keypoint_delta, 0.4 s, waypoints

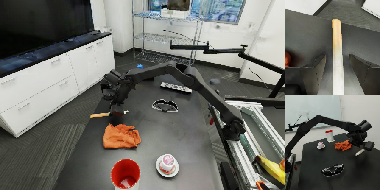R -169 557 589, -53 84 -9, -16 0 99, 49. Camera 581, 0 61 79, 100 0 0

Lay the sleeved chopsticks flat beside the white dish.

R495511499499501506500500497
